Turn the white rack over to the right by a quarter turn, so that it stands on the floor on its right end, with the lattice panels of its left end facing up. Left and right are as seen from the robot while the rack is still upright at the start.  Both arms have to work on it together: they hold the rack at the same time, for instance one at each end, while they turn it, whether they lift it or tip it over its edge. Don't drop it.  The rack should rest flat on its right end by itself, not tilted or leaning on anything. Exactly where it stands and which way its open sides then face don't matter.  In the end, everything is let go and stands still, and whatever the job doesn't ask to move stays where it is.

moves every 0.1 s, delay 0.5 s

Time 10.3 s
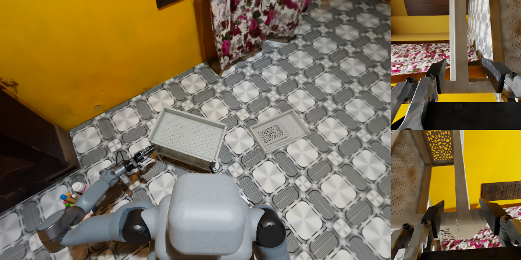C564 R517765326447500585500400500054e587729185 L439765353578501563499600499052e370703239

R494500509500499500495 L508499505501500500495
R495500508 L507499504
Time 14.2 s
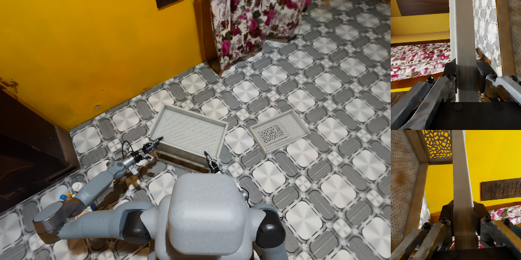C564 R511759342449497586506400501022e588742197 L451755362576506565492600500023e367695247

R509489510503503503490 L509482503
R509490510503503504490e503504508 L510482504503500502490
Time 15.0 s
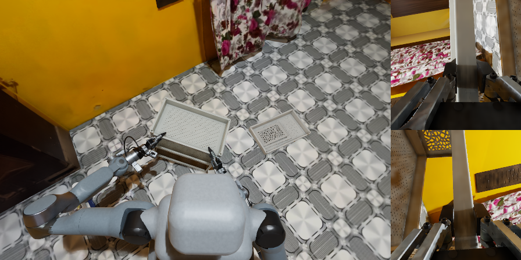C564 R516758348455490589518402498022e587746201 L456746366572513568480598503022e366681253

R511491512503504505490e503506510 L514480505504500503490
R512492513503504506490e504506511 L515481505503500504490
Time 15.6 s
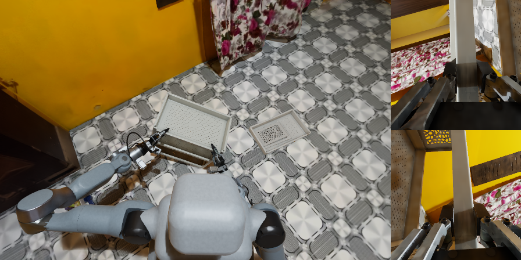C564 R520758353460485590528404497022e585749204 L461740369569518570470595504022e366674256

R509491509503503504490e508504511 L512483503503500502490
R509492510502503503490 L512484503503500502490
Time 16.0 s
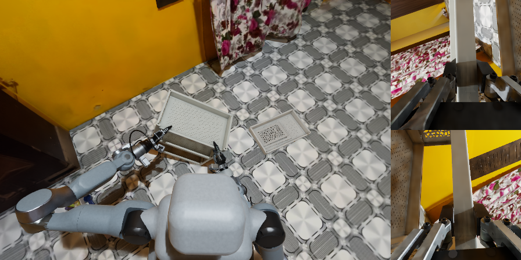C564 R523760357465482592535407496022e584751207 L465736371566522572463593505022e366675256

R512494514502504507490 L517479506504500504490
R512495514502504507490e501506513 L517480505504500504490
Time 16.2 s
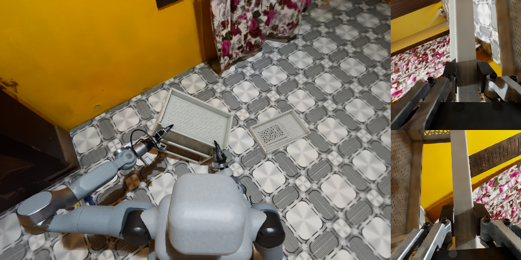C564 R524760359467481592538408495022e585752209 L467735372565523573461592506022e366680253

R511494512502504505490e506505513 L515483503504500503490
R510496512502504505490 L515484504503500504490
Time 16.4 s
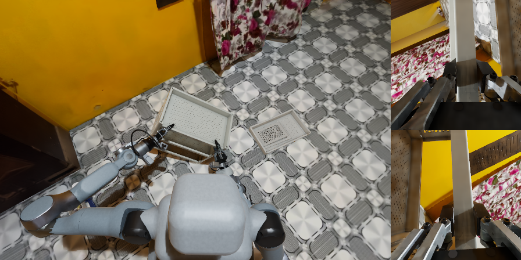C564 R525761360468481593540409495022e585752210 L468735373563526573458590505023e366685252

R510498513501504506490 L516486505503500505490
R510499514501504507490 L517485505504500505490
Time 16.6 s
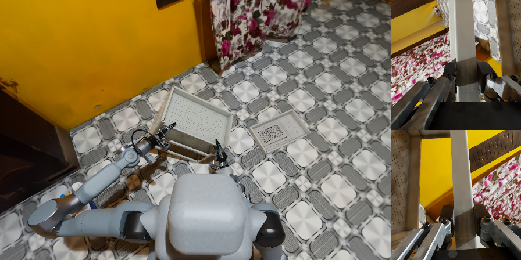C564 R526762362470480593544410495022e584753211 L470733374562528574454589505023e367694250

R511499514501504507490e501506514 L518485505504500505490
R511499514501504507490e503505515 L518485505503501505490
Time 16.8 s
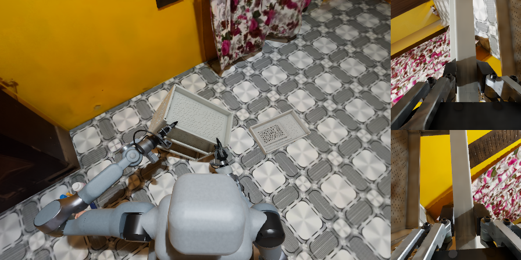C564 R528763364474479594549413494022e583755214 L473731375560529575450587506022e368701251

R508495510501503504490 L513486502503501503490
R508497509501503505490 L513488502503501503490
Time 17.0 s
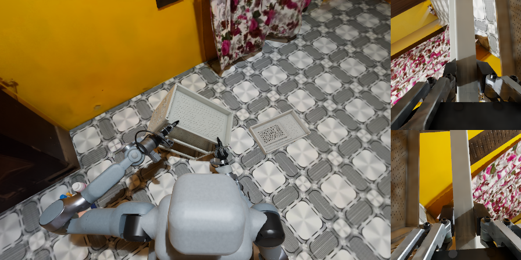C564 R529765366476479595552415494022e583756215 L475731377557531576446584506022e370706253

R509501511500504506490 L515490503503500505490
R509502513500504507490e501505514 L516489504503500505490
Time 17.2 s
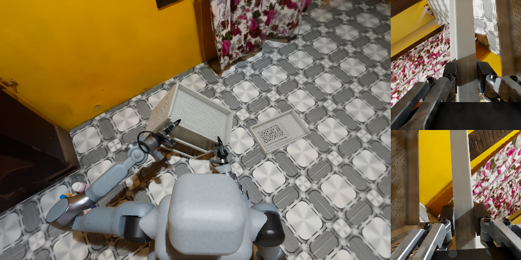C564 R530766368479479595556418494022e582757217 L477730378555533577443582506022e372711256

R510501513501504507490e505505516 L517488504503501505490
R509501513501504506490 L517489504503501505490
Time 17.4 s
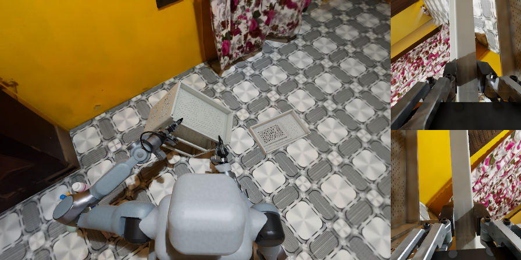C564 R531767370481479596559419494022e582758219 L479729379554534577440580506022e373715259

R507499510500503504490 L513490502503500503490
R507500509500503505490 L512491502503500503490
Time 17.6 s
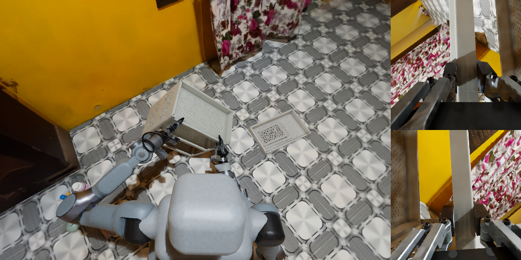C564 R531769371482479596561421494022e581758220 L481729379553536577438578506022e375717261

R507502510500503506490e503503513 L514493502502500505490
R507504512500503506490e505503516 L516492503503501505490
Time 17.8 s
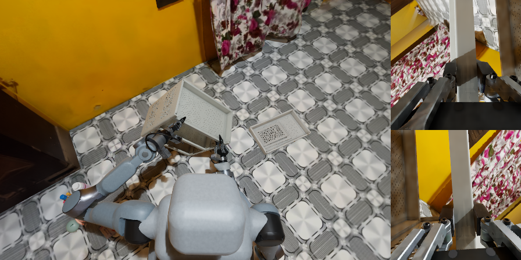C564 R532771373485480597565424494022e581759222 L483729381550537578435575506022e377721266

R507503512500503506490 L516492504503501505490
R507505512499503506490 L515494504502500505490
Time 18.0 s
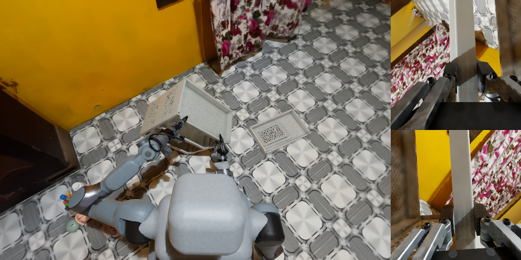C564 R533773375488480597568427493022e580760224 L486729382548539578431573506022e380724270

R506503509499503505490 L512494503502500504490
R506502509500503505490e504502513 L512494503503501504490
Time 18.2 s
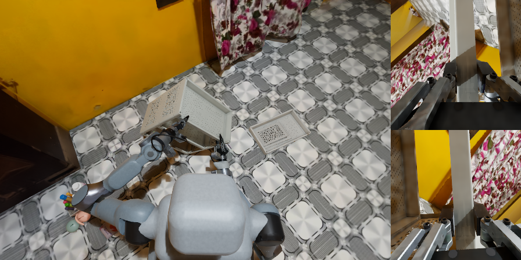C564 R533775376490482598571430494022e580761226 L488729382546541579429570505022e382726273

R505504510499503506490e505502516 L513495503503501504490
R504506511499502505490 L513496504502500504490
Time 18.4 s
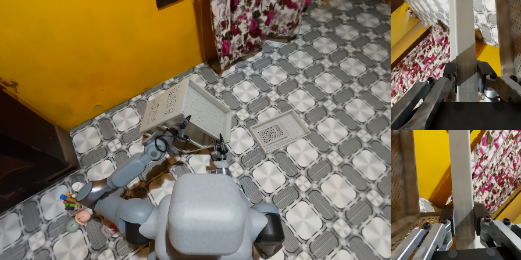C564 R534777378492482598573432494022e580761228 L490729383544542579426567506022e385728278

R504506510499503505490 L513497504502500505490
R504506510499503506490 L513497504503501505490
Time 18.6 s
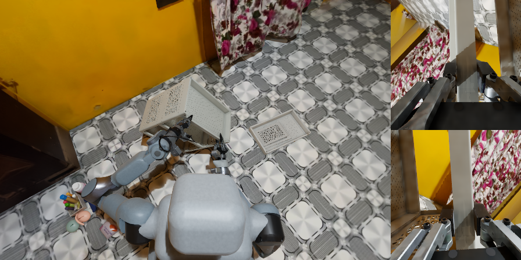C564 R534779379494484599576435494022e579762230 L492730384542543580423564505022e388730281

R505505510499503506490e502502514 L513496504503501504490e516508513
R505506510499502505490e505502516 L512497503502500504490e516508513
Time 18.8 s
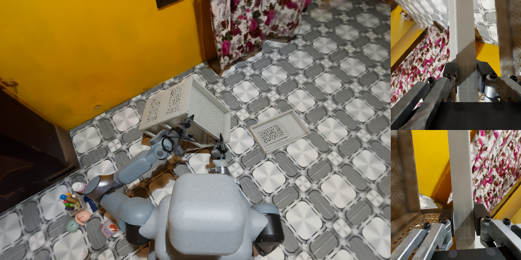C564 R534781381496485599578438494022e580762232 L494730385540544580421561506022e390731284

R503506509499502504490 L512498503502500504490
R502507509499502505490 L512499503502500505490
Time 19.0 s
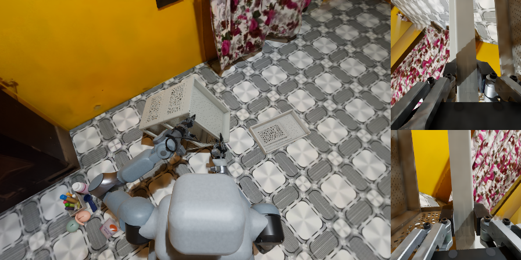C564 R534784382498487599580441494022e579763233 L496732386538546581419558505022e393732287

R502507509499502506490 L512499504502500505490
R503507510499502506490e502501515 L512499504502501504490
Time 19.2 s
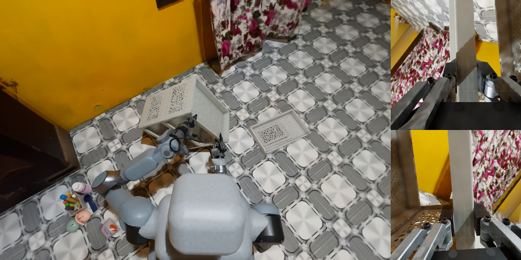C564 R535787383500489599583445494022e578763235 L498732387536546581417555506022e396734290

R503507510499502506490e504501516 L512499504502501504490
R501502507500501503490 L509496502502501503490
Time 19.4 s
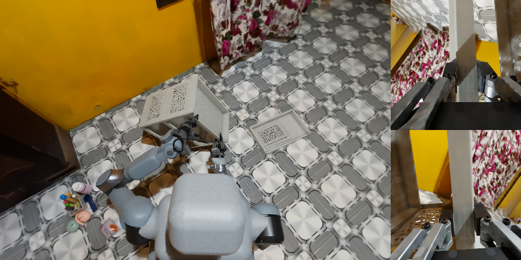C564 R535789384501491600584447494022e578764237 L500734387534547581415552505022e399735292

R501503506499502503490 L509497501502501503490
R500506507498502505490 L510499502502500504490
